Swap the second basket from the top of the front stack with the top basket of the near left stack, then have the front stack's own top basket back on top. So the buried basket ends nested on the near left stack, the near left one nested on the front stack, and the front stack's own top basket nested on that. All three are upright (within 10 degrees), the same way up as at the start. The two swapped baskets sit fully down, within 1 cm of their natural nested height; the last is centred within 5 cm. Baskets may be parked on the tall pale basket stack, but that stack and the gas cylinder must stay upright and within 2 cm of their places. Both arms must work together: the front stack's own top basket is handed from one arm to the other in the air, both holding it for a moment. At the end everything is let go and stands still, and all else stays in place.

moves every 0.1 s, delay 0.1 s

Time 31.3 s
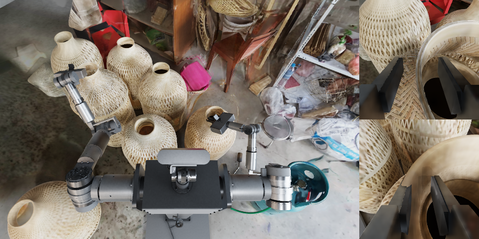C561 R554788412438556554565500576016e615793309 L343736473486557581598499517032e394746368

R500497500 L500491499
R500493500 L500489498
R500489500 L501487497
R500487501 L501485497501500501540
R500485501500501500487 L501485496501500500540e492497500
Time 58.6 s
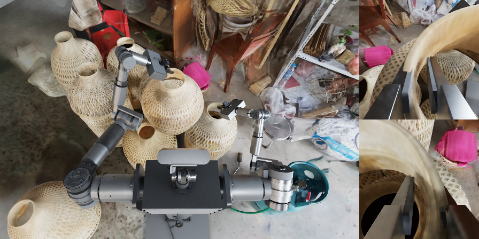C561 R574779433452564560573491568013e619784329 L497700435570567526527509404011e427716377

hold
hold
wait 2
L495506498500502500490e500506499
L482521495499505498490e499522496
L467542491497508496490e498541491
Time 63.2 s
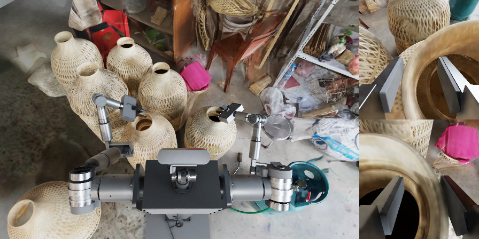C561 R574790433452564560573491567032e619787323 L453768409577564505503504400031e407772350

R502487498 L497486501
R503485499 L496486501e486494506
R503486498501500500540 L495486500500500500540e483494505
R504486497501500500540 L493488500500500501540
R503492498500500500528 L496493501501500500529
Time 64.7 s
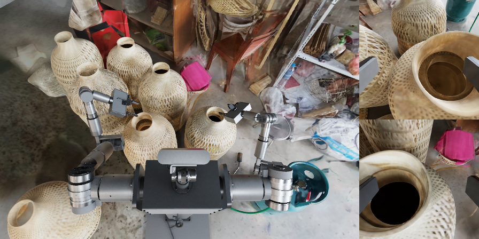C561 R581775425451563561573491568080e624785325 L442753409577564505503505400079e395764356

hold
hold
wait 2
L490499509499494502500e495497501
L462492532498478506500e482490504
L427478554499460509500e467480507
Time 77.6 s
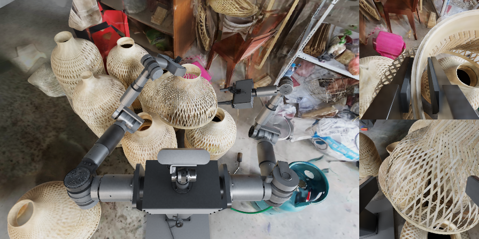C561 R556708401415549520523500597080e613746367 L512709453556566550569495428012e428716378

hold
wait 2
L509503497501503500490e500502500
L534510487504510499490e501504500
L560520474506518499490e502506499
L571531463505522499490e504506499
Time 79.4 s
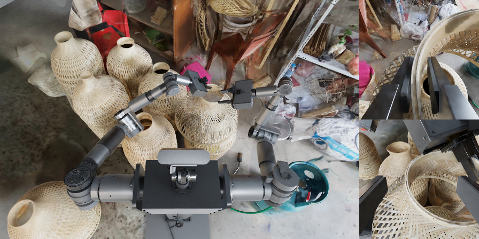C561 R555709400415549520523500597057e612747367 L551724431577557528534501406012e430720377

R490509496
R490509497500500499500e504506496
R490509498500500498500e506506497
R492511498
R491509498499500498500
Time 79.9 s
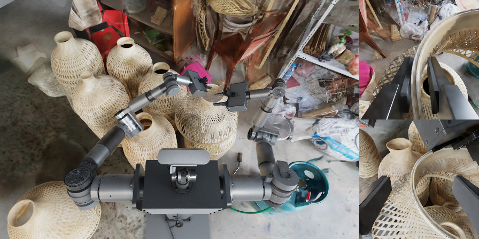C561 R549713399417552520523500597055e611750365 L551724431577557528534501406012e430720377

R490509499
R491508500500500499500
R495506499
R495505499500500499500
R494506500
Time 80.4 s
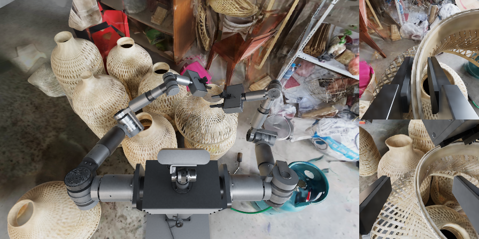C561 R546717399418553520524500597055e610752364 L551724431577557528534501406012e430720377

R494506500500500499500
R494506500
R495505501499499499500
R495505501
R496504500
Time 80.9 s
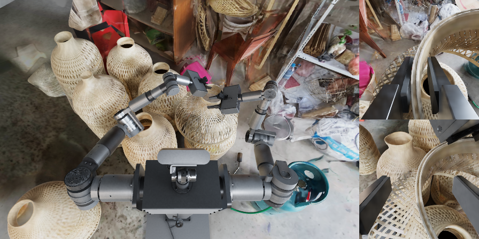C561 R543720399419555519523500597055e609754364 L551724431577557528534501406012e430720377

R496504500500500499500
R496503501
R497502501
R497503500
R498503500500500499500
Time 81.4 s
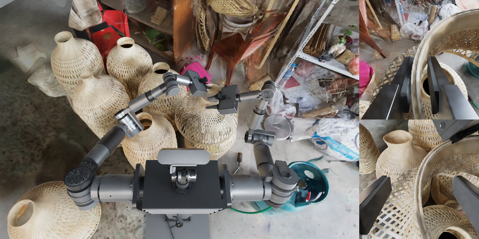C561 R541721400419556519523500597055e608754363 L551724431577557528533501406012e430720377

R498503500
R498501500
R498502500
R498502500e493501500
R498502500e492500500
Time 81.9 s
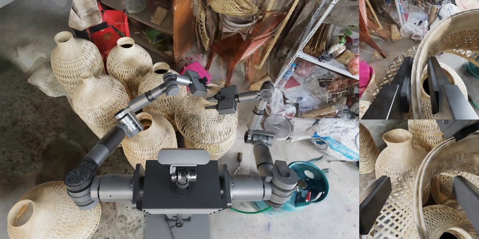C561 R540723400420557519523500597055e607755363 L551724431577557528533501406012e430720377

R497501500
R498502500500500499500
R498502500
R498501500
R498501500
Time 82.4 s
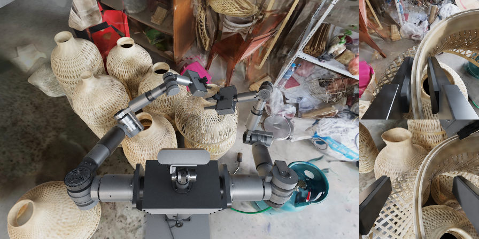C561 R539723400420557519523500597055e605755363 L551724431577557528533501406012e430720377

R498502501
R499502501
R499501500
R499501500499500500460
R500501500499500500460
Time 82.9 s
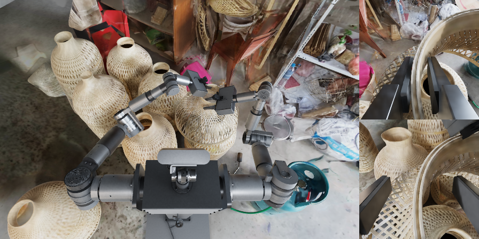C561 R539724400420557519523500597045e605755363 L551724431577557528533501406012e430720377

R500500499500500500465
R500500499500500500478
R500500500499501500483
R500500500499501500483
R500500500500500500483
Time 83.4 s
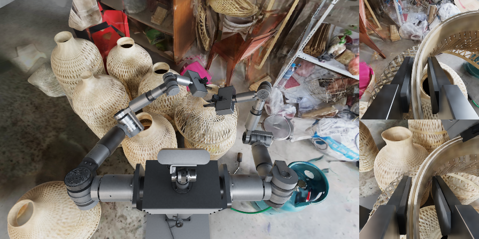C561 R538724400420557519523499597018e605755363 L551724430577557527532501405012e430720377

hold
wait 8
L500500500500500500520
L500500500500500500520
L500500500502501501509
R500500501500500500487
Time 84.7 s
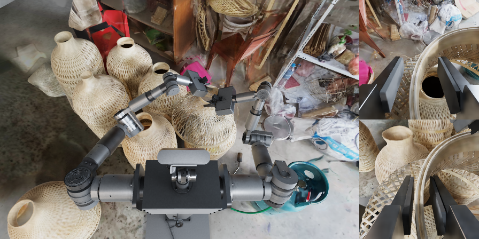C561 R538725400421558519523500597013e605755363 L551724431577557528534500406031e430720377

R500500500500500500487
R500500500500500500487
L499494499
L499489499
L498486499
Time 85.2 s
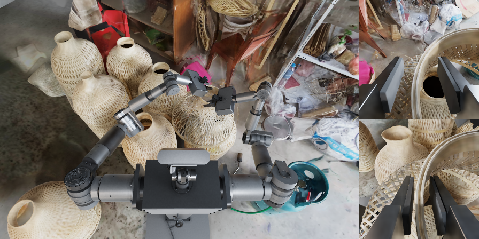C561 R538725400421558519523500597013e605755363 L550722431577557528534500406031e430718377

L497485499
L496486499500500500540
L496486499500500500540
L498491500501500500529
L497492500501500500509
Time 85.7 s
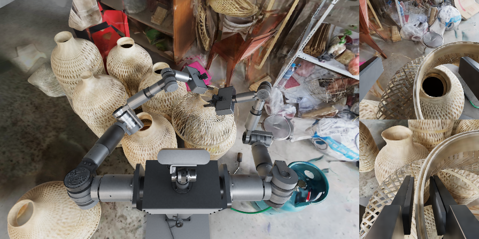C561 R538725400421558519523500597013e605755363 L549715430577557528534501406077e430714378

L495489498
L496492499
L499497500
L500500500
hold
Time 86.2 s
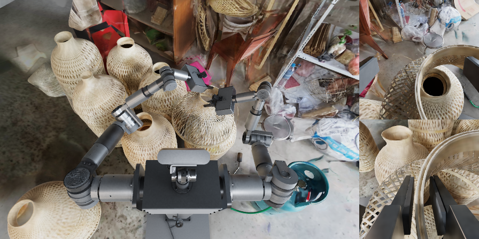C561 R538725400421558519523500597013e607758361 L548712430577557528534501406079e429713378

R502505503500501500490e504504497
R507519510500505501490e516516488
R514537518500510502490e530530475
R522555520499513501490e541539462
R527567516498513499490e547541452
R530571510498512498490e548536447
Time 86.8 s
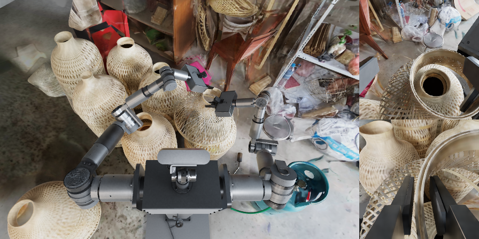C561 R546743409423555534540501591013e619769348 L548712429577557528534501406079e429713378

R529567502498510498490e544529446
R525556497498508497490e536520454
R516536496498505498490e522510471
R507516497e510504487
R502504498
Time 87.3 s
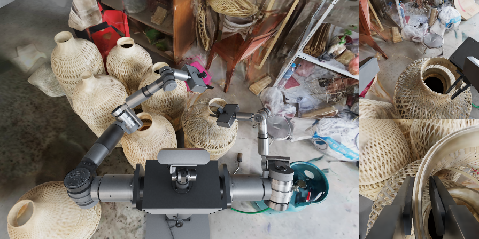C561 R555767409429558541551501586013e635779330 L548712429577557528534501406079e429713378

hold
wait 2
R501505499500500499490
R502510499
R501512499499500498490
R501512498
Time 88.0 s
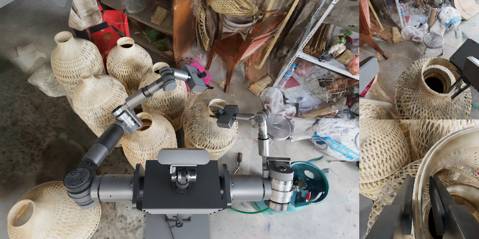C561 R556769408430559541551501586013e636780328 L548712429577557528534501406079e429713378

R501511499500499498490
R501512499
R500510499499500499490
R500509499
R500506500
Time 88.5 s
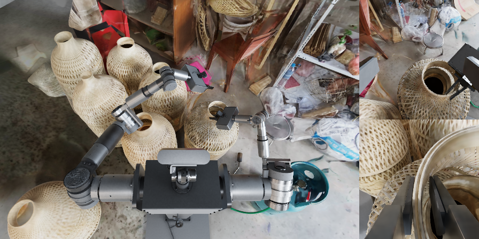C561 R556774408432561540550500586013e636781326 L548712429577557528534501406079e429713378

R500505500500500499490
R500503500500500499520
R499501499500500500520
R500500500500500500510
hold
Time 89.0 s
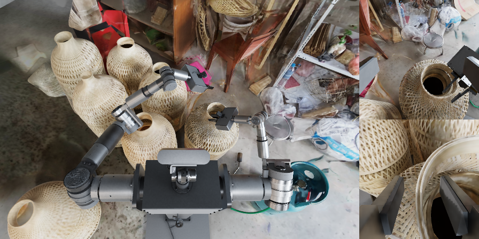C561 R556776408432561540550500586032e636781326 L548712429577557528534501406079e429713378

hold
hold
R500494499
R501489498
R503486499
R504485500
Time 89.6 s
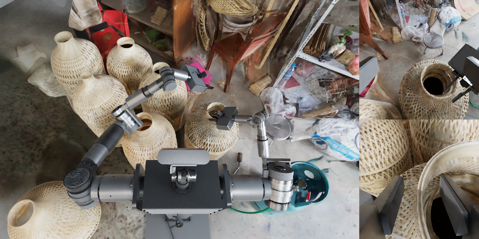C561 R556772407432561540550500586032e636780327 L548712429577557528534501406079e429713378

R504485500500500500540
R504486499500500500540
R505486498501500500527
R505486498501500500508
R503492499
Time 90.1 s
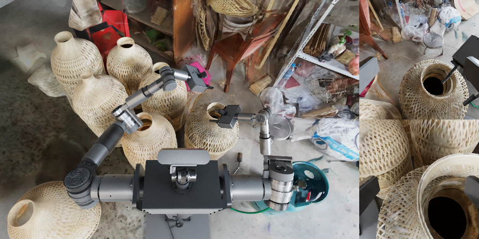C561 R558765406432561540550500587080e638778330 L548712429577557528534501406079e429713378

R501497501
hold
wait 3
R513492494e508497499
R540474480499500501500e524490494
R559463469e535485490
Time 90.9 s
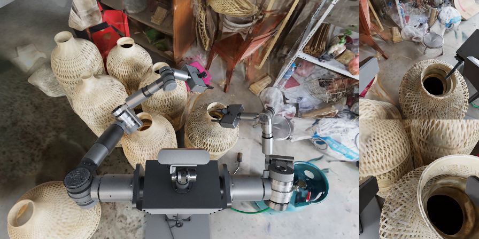C561 R565759402431561539549501587080e641776330 L548712429577557528534501406079e429713378

R550470475502501499500e530487490
R523487489e514494495
R506498498
hold
hold
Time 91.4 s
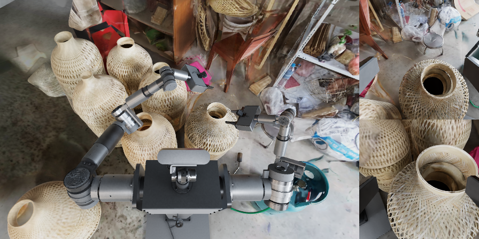C561 R579751396432561541550499586080e650772328 L548712429577557528534501406079e429713378

hold
hold
hold
hold
hold
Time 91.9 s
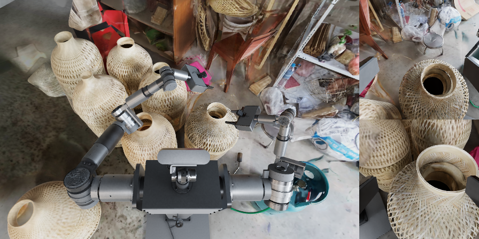C561 R579751396432561541550499586080e650772328 L548712429577557528534501406079e429713378

hold
hold
hold
hold
hold
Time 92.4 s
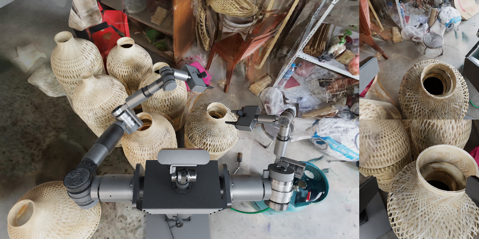C561 R579751396432561541550499586080e650772328 L548712429577557528534501406079e429713378

done
